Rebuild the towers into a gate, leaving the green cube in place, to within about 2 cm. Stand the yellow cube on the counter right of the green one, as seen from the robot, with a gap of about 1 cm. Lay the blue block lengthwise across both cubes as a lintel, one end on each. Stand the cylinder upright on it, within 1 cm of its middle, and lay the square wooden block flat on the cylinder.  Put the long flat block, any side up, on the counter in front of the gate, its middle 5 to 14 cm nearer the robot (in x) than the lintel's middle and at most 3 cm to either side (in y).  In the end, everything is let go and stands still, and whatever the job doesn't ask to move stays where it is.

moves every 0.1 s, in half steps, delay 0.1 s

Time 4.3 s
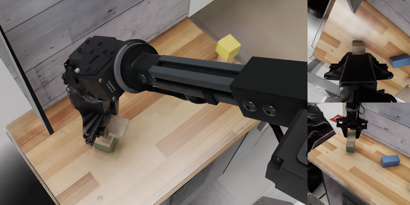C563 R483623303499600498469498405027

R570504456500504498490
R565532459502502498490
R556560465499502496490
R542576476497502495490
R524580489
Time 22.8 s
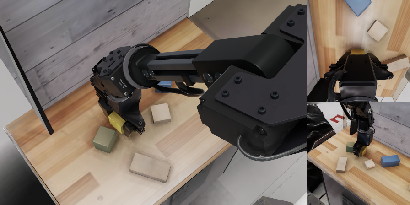C563 R487640314496600501429496570038

R505430511500492502508
R511406522503486503500
R536440553500462502500
R561480583500440500500
R579500597498438498500
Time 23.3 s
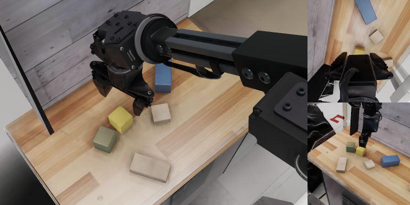C563 R490626319495600502412495547049

R581508599498434498500
R560526575500458502500
R538544549500484502500
R520532518498494500500
R510512498498500498500
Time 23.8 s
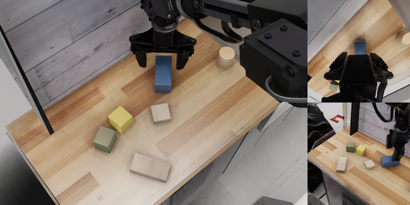C563 R503631336497600500400497506049

R505502497
hold
hold
hold
R504512499
R505526497
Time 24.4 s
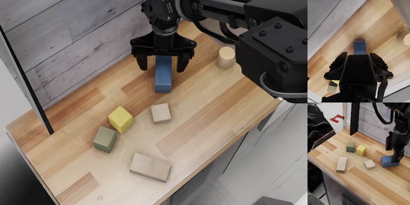C563 R503632336497600499400497505049

R506532499
R506538499
R504530499
R503520497
R504510499498500498468
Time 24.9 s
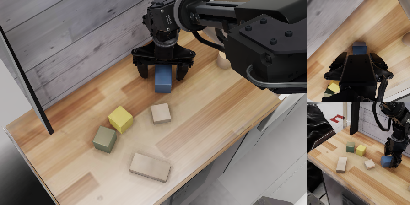C563 R503638336496600500400496505049

R502506500498500500468
R502504500498500500482
R502502502500500498490
R502502502498500500490
R502502500498500500490
R501474504500502500490
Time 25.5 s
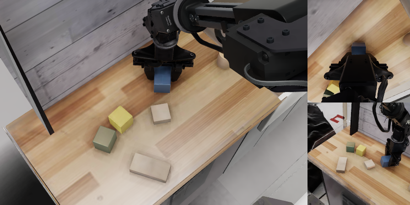C563 R503639335496600500400496505028

R495444507502502502490
R484424483502512500490
R472406465502520500490
R442436433502534502490
R418472410504550501490
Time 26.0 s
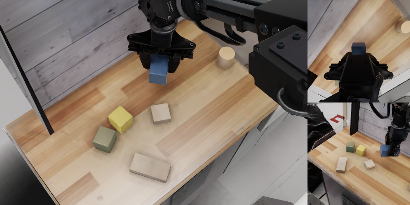C563 R501626332496600500403496522028

R414492398500546500490
R415494404500540502490
R444520433500524500490
R469548454499508496490
R489534478
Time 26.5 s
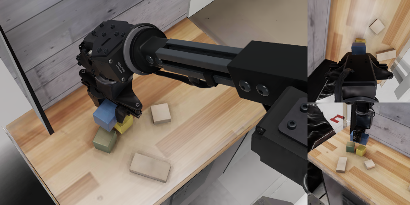C563 R484626312495600501419495558028

R498508498500500498490
R498498502
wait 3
R496498501
hold
hold
R500506498500496500490
R500514498500494498490
R500514498
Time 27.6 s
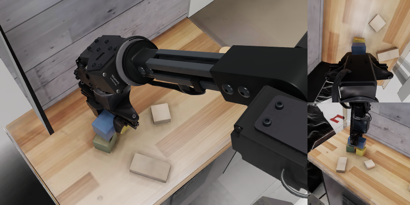C563 R484630310497600500420497560028

R499512496
R500508498498498500514
R500506498498496500506
R500504498
R500504498
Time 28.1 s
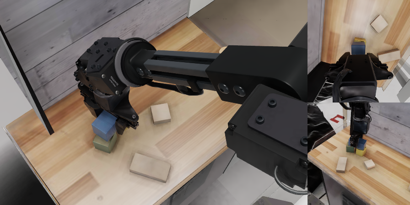C563 R484631311497600501418497558035

R500504498
hold
hold
R496470501502500502516
R495440503503502503516
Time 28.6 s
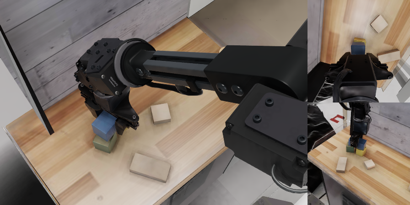C563 R484631311497600500418497557037

R506432509501504504509
R514434517
R548464532
R580488554
R610504572498510498500
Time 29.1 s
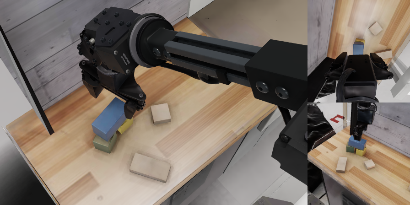C563 R488620315495600502416495554049

R626508581498512498500
R632506586498514498500
R632500587498512498500
R625514585498512500500
R620526580500512502500
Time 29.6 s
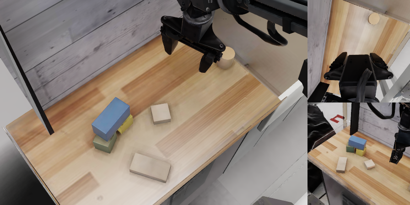C563 R516621335496600503416496555049

R590552556498510500500
R564568537500510500500
R531546512498506500500
R511518493494504499500
R503502495
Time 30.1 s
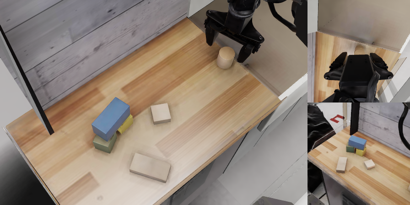C563 R532632345497600501419497558049

R503498497
R502496498
R502496500
R504496499
R503498497
hold
R504496499
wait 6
R503512497
R505524497
R503532495
R502536498
R502528498
R502520498
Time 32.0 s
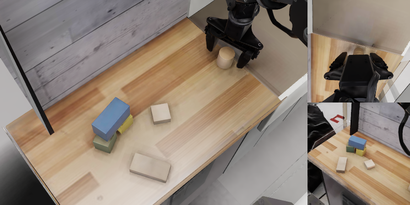C563 R533636345497600501419497559049

R500510500498500498466
R500506500498500498466
R500504500500500500480
R500504498500500500490
R500502500500500500490
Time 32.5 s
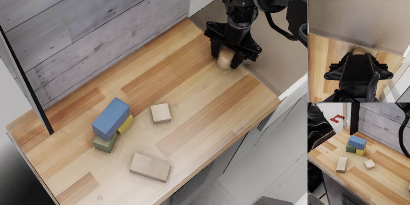C563 R533638344497600501419497559027

R500502500500500500490
R499474504502500500490
R496446509504500501490
R474410493
R455378481506504501490
R423406456506510501490
R395448433504510499490
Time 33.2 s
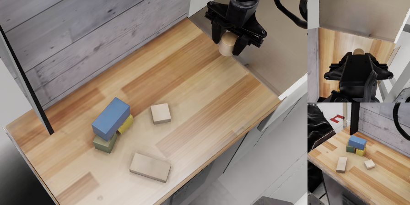C563 R529622341497600501424497564027

R377480417500508498490
R367494417502508500490
R365496417502506502490
R366498415500506500490
R385502423500504498490
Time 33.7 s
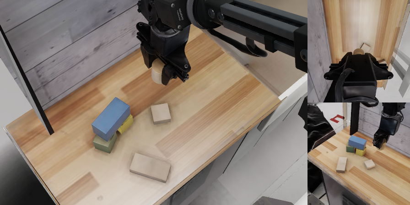C563 R500618323496600501437496578027

R404508429497502497490
R442522451
R473538469499494496490
R489522488500498498490
R494504501500498502490
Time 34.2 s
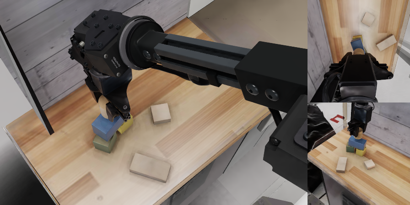C563 R484621311497600500440498580027

R494496501
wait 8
R499510496
R498518492500500498490
R499516494
R501516496
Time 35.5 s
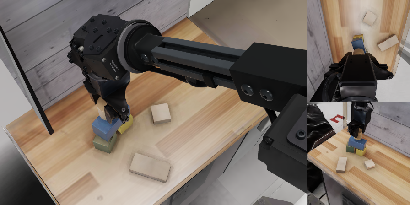C563 R483622311496600501439496579027

R502512498500502498514
R502508498500502498506
R503504497
R502504498
R502504498
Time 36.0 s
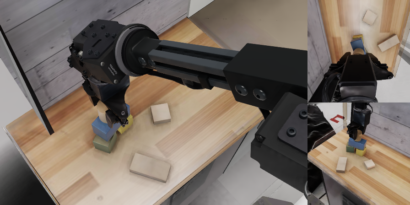C563 R483623311496600501440497580033

R502504498
R502504498
R498474500500500500517
R496444501502500502517
R503440503502504502509
R508444507501508504500
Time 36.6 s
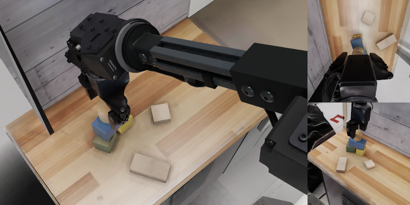C563 R483619311497600501440497580048

R540472516500528500500
R569492526502546500500
R593510533500560500500
R601520539500568500500
R574562529498548498500
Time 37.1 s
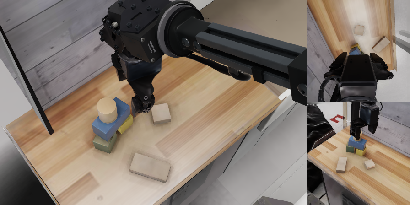C563 R496616315497600502468497595049

R546600514497526497500
R527602500495512495500
R517592492493504495500
R506546499
R502510502498502498500
